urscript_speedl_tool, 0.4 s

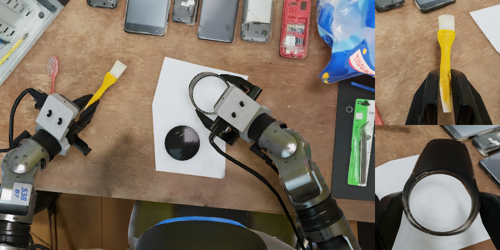R 10 835 73, -68 51 52, 58 -5 81, 68. L -199 837 63, 52 57 64, 80 -4 -60, 11. Camera 878, -4 100 3, 100 4 0

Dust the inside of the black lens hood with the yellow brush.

speedl(in_tool([-0.045, -0.004, 0.026, 0.04, 0.00, 0.05]), a=5) # right
rq_move(169) # right
speedl(in_tool([-0.054, -0.010, 0.013, 0.07, 0.01, 0.04]), a=5) # left
rq_move(255) # left
